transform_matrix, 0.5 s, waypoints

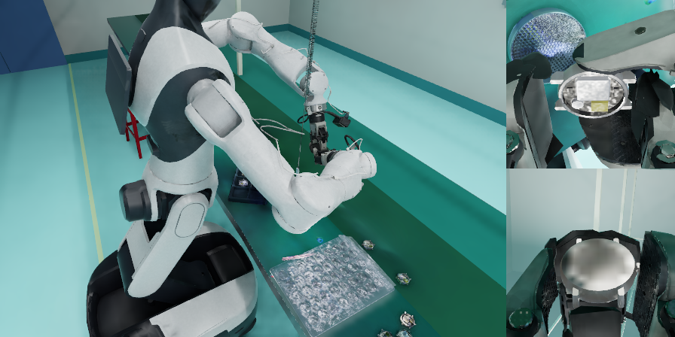R 424 -158 218, 24 86 -45, -97 24 -7, 42. L 427 -153 225, -4 -46 -89, -24 -86 45, 40. Camera -228 -853 886, 36 69 -62, 88 -47 0
right matrix: -0.045 -0.969 0.242 0.424 -0.455 0.236 0.859 -0.158 -0.889 -0.071 -0.452 0.218; gripper: 0.042
left matrix: 0.970 -0.241 -0.044 0.427 -0.234 -0.859 -0.456 -0.153 0.072 0.453 -0.889 0.225; gripper: 0.040

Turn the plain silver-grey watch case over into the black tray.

right matrix: -0.043 -0.969 0.242 0.421 -0.456 0.235 0.858 -0.163 -0.889 -0.073 -0.452 0.222; gripper: 0.056
left matrix: 0.970 -0.239 -0.043 0.426 -0.231 -0.858 -0.459 -0.155 0.073 0.455 -0.888 0.225; gripper: 0.030
